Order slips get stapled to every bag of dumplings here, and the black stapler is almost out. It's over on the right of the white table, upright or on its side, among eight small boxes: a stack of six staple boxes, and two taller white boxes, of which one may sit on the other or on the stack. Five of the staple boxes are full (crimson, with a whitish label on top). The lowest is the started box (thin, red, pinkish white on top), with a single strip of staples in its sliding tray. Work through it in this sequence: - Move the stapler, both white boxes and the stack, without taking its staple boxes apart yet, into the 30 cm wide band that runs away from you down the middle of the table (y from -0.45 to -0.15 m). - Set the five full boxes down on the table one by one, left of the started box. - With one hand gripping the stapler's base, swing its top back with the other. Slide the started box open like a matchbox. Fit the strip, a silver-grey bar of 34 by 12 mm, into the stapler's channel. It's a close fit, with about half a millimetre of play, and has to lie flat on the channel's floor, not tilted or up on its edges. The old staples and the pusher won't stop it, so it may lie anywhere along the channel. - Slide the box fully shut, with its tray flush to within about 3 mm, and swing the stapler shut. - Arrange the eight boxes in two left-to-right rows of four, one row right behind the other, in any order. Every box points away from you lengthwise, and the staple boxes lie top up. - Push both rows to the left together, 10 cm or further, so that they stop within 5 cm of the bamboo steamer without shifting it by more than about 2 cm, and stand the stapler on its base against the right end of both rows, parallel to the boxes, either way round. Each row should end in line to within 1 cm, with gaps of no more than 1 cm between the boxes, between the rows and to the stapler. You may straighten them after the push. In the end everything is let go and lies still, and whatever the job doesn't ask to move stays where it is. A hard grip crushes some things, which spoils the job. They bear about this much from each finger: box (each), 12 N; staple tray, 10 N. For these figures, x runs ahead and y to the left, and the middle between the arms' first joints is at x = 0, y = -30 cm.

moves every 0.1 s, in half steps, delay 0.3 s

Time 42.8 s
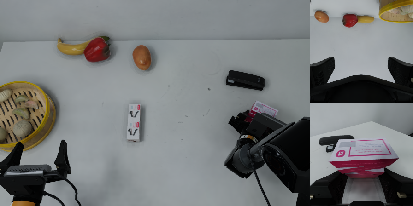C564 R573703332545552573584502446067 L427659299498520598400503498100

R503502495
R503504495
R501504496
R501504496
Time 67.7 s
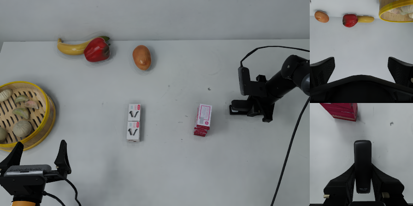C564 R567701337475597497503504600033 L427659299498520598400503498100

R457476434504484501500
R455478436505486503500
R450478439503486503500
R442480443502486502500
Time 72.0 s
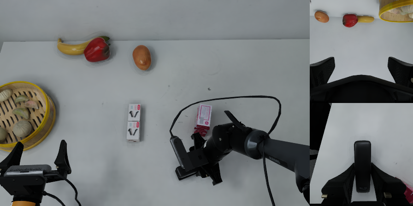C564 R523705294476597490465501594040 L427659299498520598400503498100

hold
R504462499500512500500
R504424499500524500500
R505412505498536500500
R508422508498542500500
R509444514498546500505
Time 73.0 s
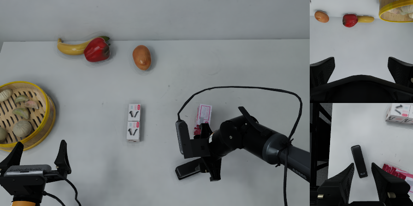C564 R522690297472596498491500600047 L427659299498520598400503498100

R513478530498550500500
R511478530500550502500
R511478530500550502500
R511480530500550502500
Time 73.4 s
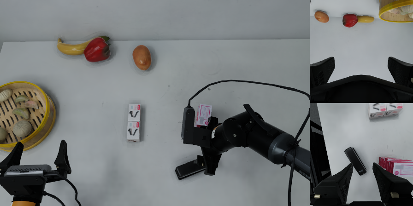C564 R523686301472596505519501598053 L427659299498520598400503498100

R509480533502550502500
R510478535502550502500
R509478533502548502500
R507478533505548503500
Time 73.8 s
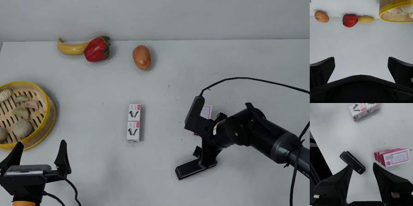C564 R525684305474596511545502589054 L427659299498520598400503498100

R509478531502548502500
R508478529502548502500
R508480529502548502500
R508482527502548500500
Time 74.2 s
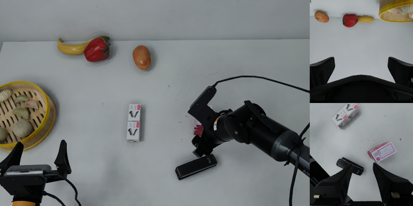C564 R526681310478596519568502573054 L427659299498520598400503498100

R510484526502548500500
R510486526500550498500
R510488526500550498500
R510488526500550498500
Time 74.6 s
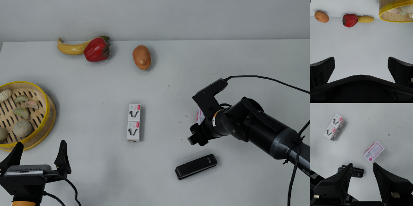C564 R527677315482595526586502551054 L427659299498520598400503498100

R512486526502548498500
R512486526502548498500
R512486526502548498500
R512488526502548498500
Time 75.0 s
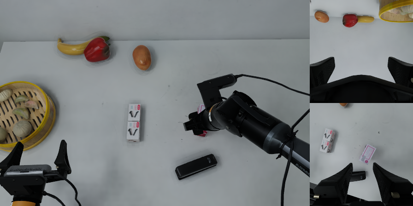C564 R528675320490595530597502525054 L427659299498520598400503498100

R511490524500546498500
R510494518499534496500
R509502512499524496500
R508512508501516496500
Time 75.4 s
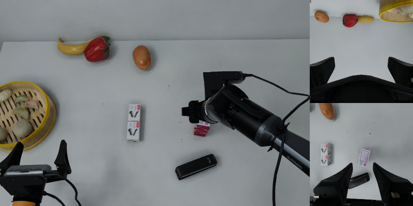C564 R528672324498594533600503498054 L427659299498520598400503498100

R508516508501514496500
R506516509501516496500
R508516508499514496500
R506510507501508496500
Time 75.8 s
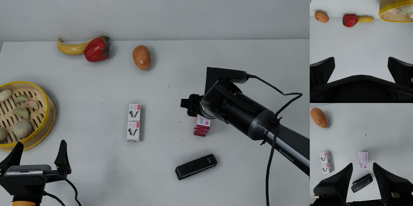C564 R529673326503594533599502484054 L427659299498520598400503498100

R503504505
R503500503
R503500503
R502500502
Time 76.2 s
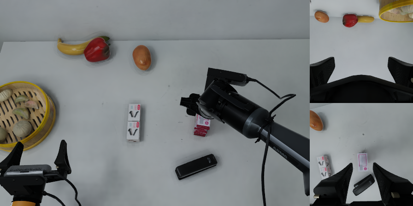C564 R529675327506595532597502477054 L427659299498520598400503498100

R503500503
R502500502
hold
hold
